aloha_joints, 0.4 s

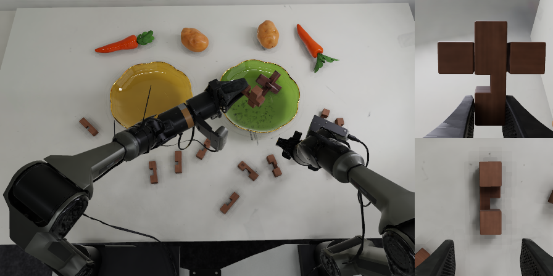R joints 19 86 -38 -18 37 60, 256 -252 60, 23 -12 -97, -46 -89 0, 44. L joints -36 105 -57 36 -49 64, 359 -82 244, 48 -88 -1, 0 1 -100, 18. Camera 0 0 850, 37 -1 -93, -2 -100 0
[-0.622, 1.839, -0.998, 0.628, -0.857, 1.123, 0.18, 0.324, 1.494, -0.656, -0.309, 0.647, 1.046, 0.45]

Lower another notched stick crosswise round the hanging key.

[-0.622, 1.839, -0.998, 0.628, -0.857, 1.123, 0.02, 0.308, 1.562, -0.602, -0.377, 0.514, 1.106, 0.34]
